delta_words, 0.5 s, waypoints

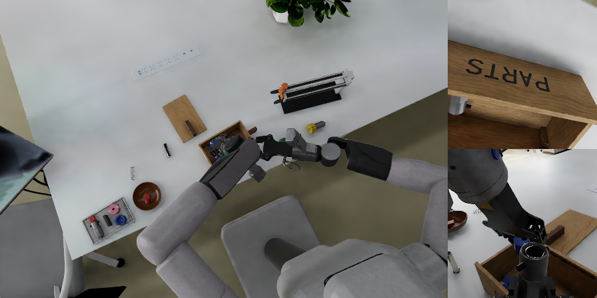R 99 970 227, -96 24 17, 20 13 97, 25. L -29 1014 243, -34 90 29, -65 0 -76, 37. Camera 1120, 0 98 22, 100 0 0

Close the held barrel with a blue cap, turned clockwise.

R left 32 down 6 near 6 tipaway 6 ccw 17 tipleft 1 close 13 L right 32 up 107 near 14 tipaway 2 cw 16 tipleft 1 close 13
